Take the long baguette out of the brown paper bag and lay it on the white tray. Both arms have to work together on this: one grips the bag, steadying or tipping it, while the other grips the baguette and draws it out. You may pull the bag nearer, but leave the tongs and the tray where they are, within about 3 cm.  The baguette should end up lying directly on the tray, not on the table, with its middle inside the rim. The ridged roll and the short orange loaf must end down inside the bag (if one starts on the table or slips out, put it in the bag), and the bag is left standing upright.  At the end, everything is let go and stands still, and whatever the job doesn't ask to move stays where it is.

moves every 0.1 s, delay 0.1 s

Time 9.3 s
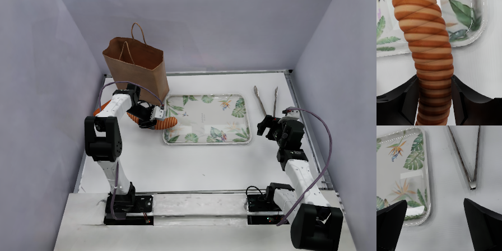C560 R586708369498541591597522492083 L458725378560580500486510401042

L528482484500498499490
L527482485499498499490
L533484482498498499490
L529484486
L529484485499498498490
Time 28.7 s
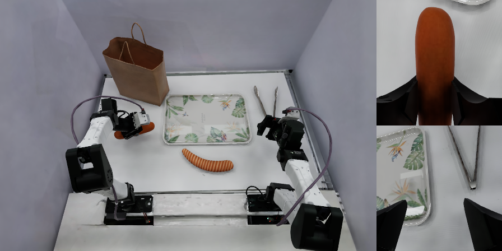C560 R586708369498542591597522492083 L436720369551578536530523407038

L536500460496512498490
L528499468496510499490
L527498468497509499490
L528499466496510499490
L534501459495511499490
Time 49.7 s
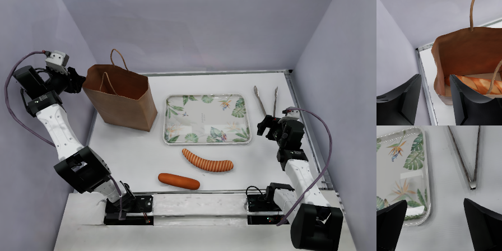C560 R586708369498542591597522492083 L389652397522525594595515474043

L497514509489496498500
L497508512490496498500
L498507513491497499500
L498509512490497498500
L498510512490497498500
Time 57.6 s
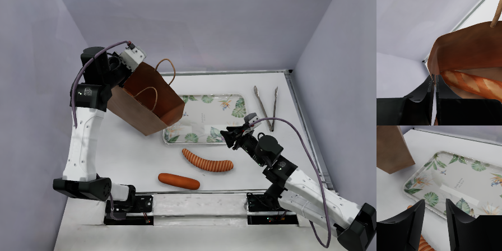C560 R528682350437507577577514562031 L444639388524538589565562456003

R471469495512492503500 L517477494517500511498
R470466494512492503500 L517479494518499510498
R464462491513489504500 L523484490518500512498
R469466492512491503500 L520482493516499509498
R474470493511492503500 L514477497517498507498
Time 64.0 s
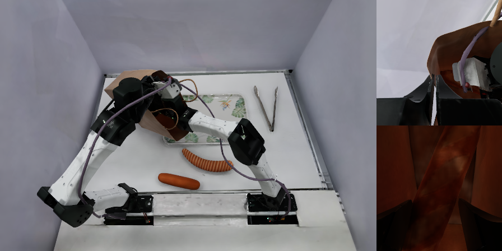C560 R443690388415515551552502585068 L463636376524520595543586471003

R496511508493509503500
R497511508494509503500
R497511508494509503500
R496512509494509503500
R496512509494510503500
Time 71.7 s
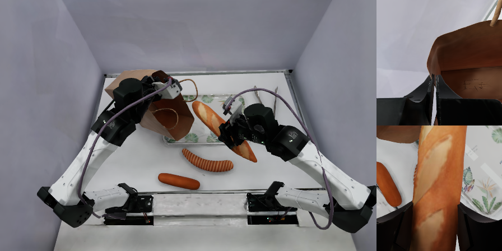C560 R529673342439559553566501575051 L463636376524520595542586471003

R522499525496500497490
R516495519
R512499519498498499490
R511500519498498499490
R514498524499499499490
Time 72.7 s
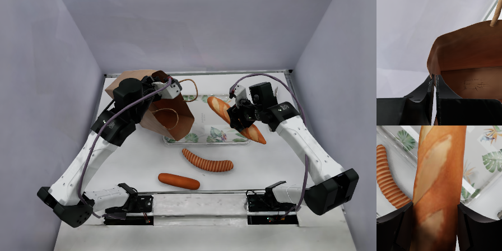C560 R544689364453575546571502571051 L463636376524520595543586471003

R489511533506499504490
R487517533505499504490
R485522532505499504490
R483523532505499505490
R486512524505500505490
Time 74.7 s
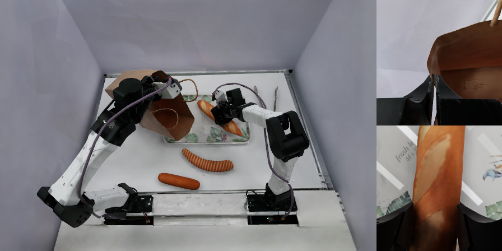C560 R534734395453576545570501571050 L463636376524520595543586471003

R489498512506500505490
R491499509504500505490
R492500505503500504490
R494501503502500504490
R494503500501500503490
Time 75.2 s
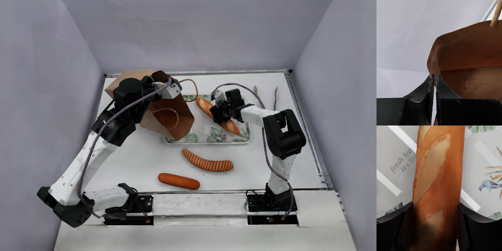C560 R532736398452573548570499571050 L463636376524520595543586471003

R495504500
R494504499
R495503498
R496501497
R497500496499501502534
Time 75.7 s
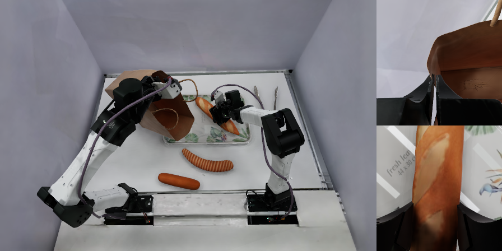C560 R532738399451572550570498571050 L463636376524520595543586471003

R497500496498501502534
R496499496499500502528
R496496499
R496495499
R496495499
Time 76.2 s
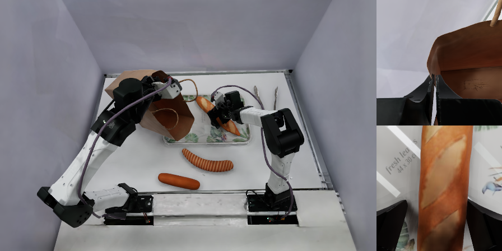C560 R532739398451572549570499572083 L463636376524520595543586471003

R496495499
R497495499
R497495499
R497495499
R498495500
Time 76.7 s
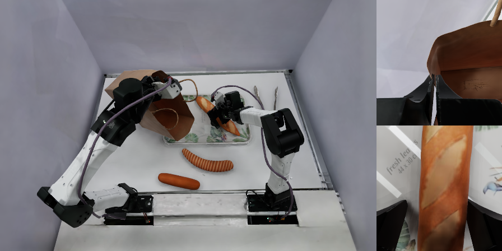C560 R532739398451572549570500571083 L463636376524520595543586471003

R498495500
R498495500
R499495500
R499496501
R500498501
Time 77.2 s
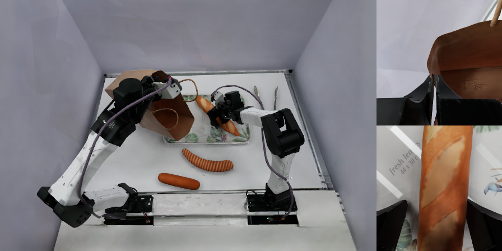C560 R531738398450571549570501571083 L463636376524520595543586471003

hold
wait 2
R508482492
R515464484
R520450474
R523445469500499500500
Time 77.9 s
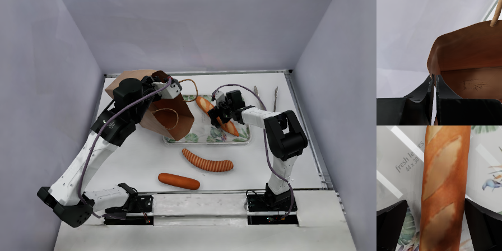C560 R532729395449570550570500572083 L463636376524520595543586471003

R518463461498495500500
R513485454495491499500
R508504457493491497500
R501513455494488498500
R497512456496487499500
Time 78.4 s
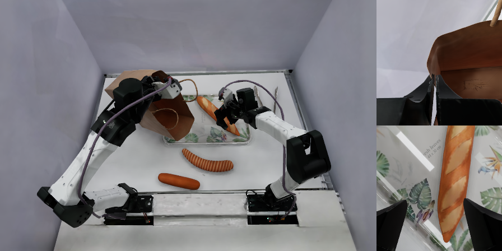C560 R536715382444567548565500576083 L463636376524520595543586471003

R492511452498485500500
R488506452499483501500
R486504453500483501500
R487506455500483501500
R488508453499483501500
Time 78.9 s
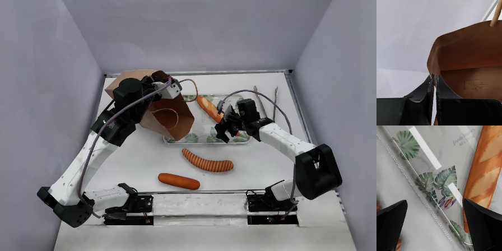C560 R531715365435565538551501586083 L463636376524520595543586471003

R489509452499483501500
R489508453499484501500
R488508452499483501500
R489508453499484501500
R490509456499485501500
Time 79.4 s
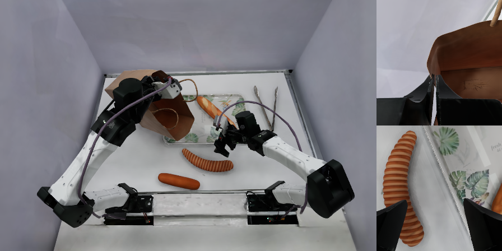C560 R526715348426562526533500594083 L463636376524520595543586471003

R494510467498489500500
R495509473498490499500
R497509477498492499500
R497510477498492498500
R498510478498493499500
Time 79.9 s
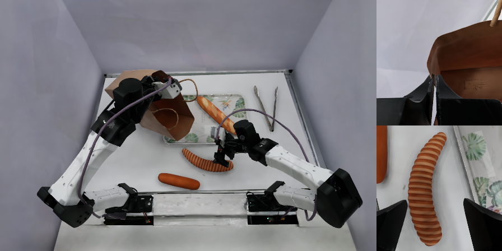C560 R523715337421559518522499598083 L463636376524520595543586471003

R498509482498494498500
R499510485497495498500
R499509487498495498500
R500510488497496498500
R501510487497496498500
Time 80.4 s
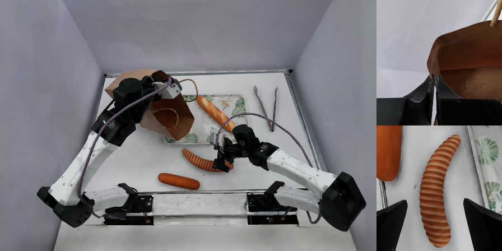C560 R521715332420558514516499599083 L463636376524520595543586471003

R500509488498496498500
R501509491497497498500
R501509494497498498500
R502510496497499497500
R503510497497499497500
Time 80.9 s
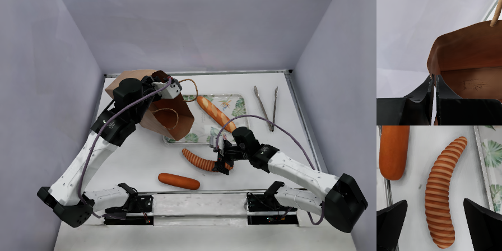C560 R521715330419558512513499599083 L463636376524520595543586471003

R503510497497499497500
R503510497497499497500
R503510497497499497500
R503509497498499497500
R502505499
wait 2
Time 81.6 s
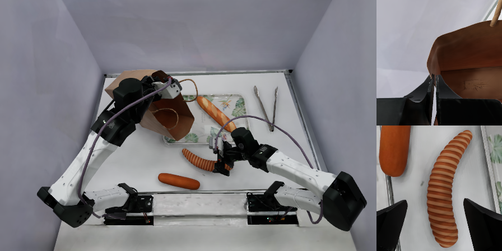C560 R521718329421560509512501599083 L463636376524520595543586471003

hold
hold
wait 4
R496508503
R493517505500501501500
R492526506
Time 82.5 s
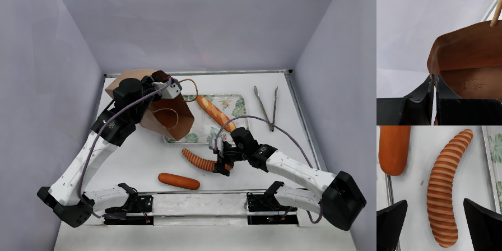C560 R521719329421561509512501599083 L463636376524520595543586471003

R491528506
R491524506503501503500
R490516508505502505500
R491512508505502505500
R492509508504502504500
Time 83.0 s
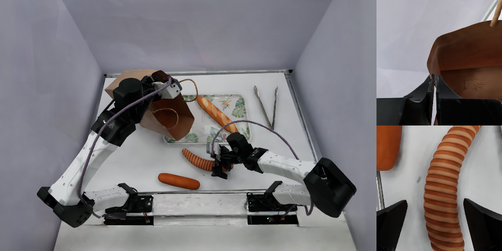C560 R521732329423563507511504599083 L463636376524520595543586471003

R493507508504502504500
R493505507503502504500
R495506505503502503500
R495502505503502503500
R496502505502502503500
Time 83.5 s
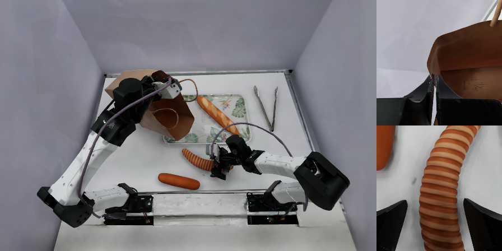C560 R520736330422562508511502599083 L463636376524520595543586471003

R496503504502502502500
R496505504502502502500
R497504503
R497501503502502502500
R497498504502502502493
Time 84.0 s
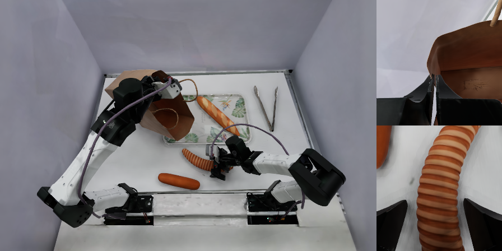C560 R520738330421561508511502599083 L463636376524520595543586471003

R497497503502502502493
R497498503501502501486
R498498502501502501486
R499499502501502500486
R500500502501501500486
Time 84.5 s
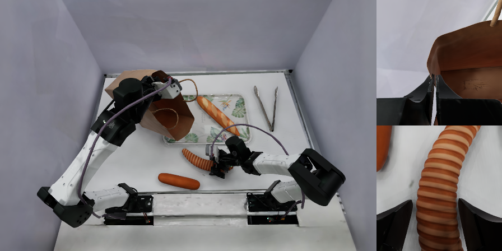C560 R519738330421560509512501599063 L463636376524520595543586471003

R501500501500501500486
R501500501500500500486
R501500500500500500486
R501500500500500500486
R501500500500500500486
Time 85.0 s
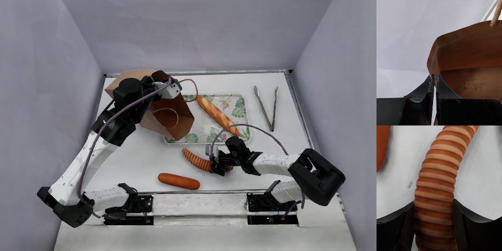C560 R519738331421560510513501599045 L463636376524520595543586471003

R501500500500500500486
R501500500500500500493
R500500500500500500493
R500500500500500500493
hold
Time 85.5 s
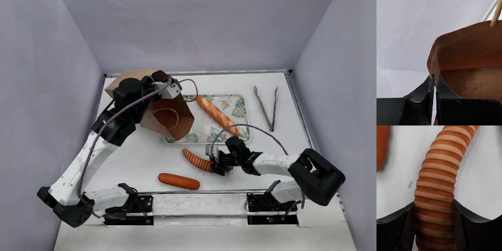C560 R519738331421560510513501599045 L463636376524520595543586471003

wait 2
R502477499500501501490
R504454498
R513435495500506506490
R519425493499509509490
R528433487495513510490
R532441480491513509490
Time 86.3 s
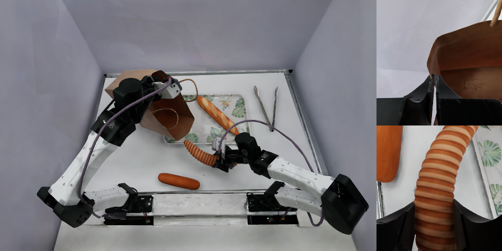C560 R523714331415549521521494598045 L463636376524520595543586471003

R522443481488511508490
R512440485488510507490
R496439493487509504490
R486439499487509503490
R474444508488509501490
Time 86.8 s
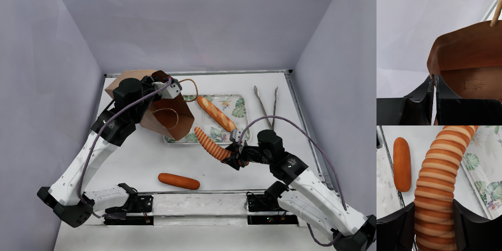C560 R527689327413540529533503594045 L463636376524520595543586471003

R468452517489510499490
R465469524489511497490
R464481528491510496490
R469487526493509497490
R468491526494508498490
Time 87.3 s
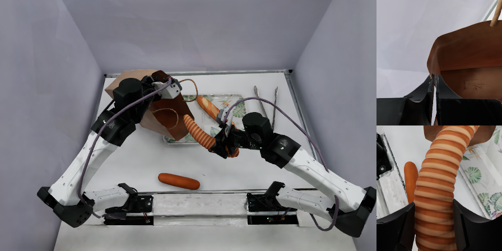C560 R513679334417547530541514590045 L463636376524520595543586471003

R466492526495507498490
R467488524497505500490
R463492524496503499490
R462499524495501498490
R469498518496500499490
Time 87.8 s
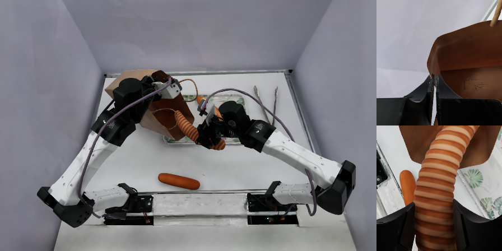C560 R502682343422556529547520586045 L463636376524520595543586471003

R468500514495499497490
R467500511494498495490
R459495513492499493490
R457499515491500491490
R462502517491505493490
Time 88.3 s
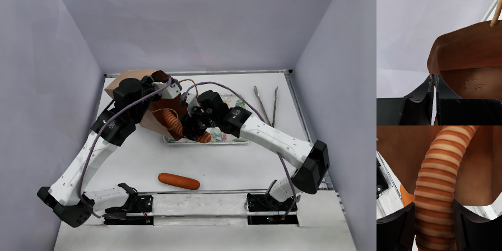C560 R487684350426563523547524585045 L463636376524520595542586472003

R467501519493509496490
R471498523498511500490
R469494527503512504490
R467495530508510507490
R463494534513508509490
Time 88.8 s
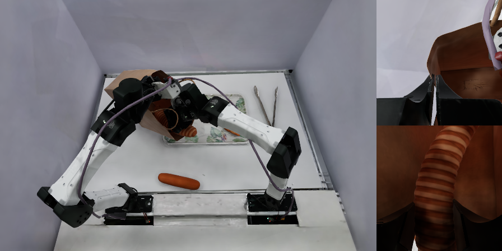C560 R477687358430566527555526579045 L463636376524520595542586472003

R459497537515505510490
R457499539517502510490
R457503539518500508490
R458505536518498506490
R459504533520498505490
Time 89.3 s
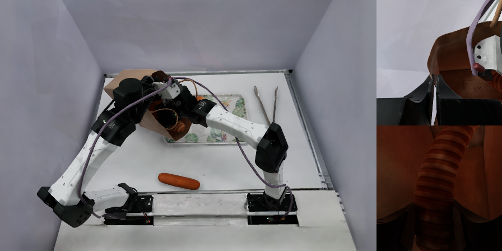C560 R464692369426557537556521580045 L463636376524520595542586472003

R460503531520497505490
R463502529521498506490
R465501528520498507490
R474497522517499506490
R476496520516499506490
